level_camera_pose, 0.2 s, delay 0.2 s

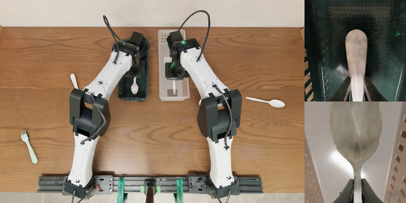R 102 714 310, -4 100 1, 100 4 0, 10. L -85 730 340, -1 99 14, 100 2 -1, 16. Camera 750, 0 96 27, 100 0 0
R526678327496600501600504500010 L479682335499599514600502499016

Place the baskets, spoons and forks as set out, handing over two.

R524680327497600500600503501000 L479680336500599516600501499000
